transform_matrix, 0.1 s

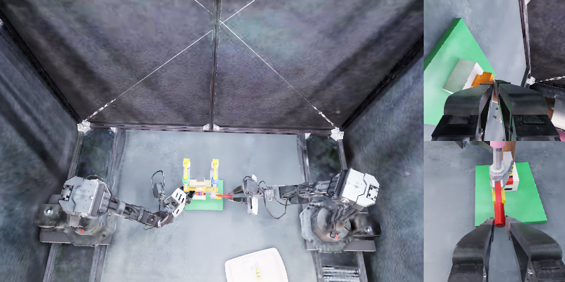R 97 -83 76, 2 88 -47, 100 -3 -2, 11. L 119 63 73, 68 -55 -47, 37 -29 88, 0. Camera -214 17 1256, 43 -1 -90, 2 -100 3
right matrix: 0.028 0.999 0.017 0.097 0.470 -0.028 0.882 -0.083 0.882 -0.017 -0.471 0.076; gripper: 0.011
left matrix: 0.627 0.371 0.685 0.119 0.779 -0.293 -0.555 0.063 -0.005 0.881 -0.473 0.073; gripper: 0.000

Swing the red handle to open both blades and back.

right matrix: 0.042 0.999 0.020 0.099 0.432 -0.036 0.901 -0.082 0.901 -0.029 -0.433 0.064; gripper: 0.006
left matrix: 0.634 0.376 0.676 0.117 0.774 -0.318 -0.548 0.067 0.009 0.870 -0.493 0.065
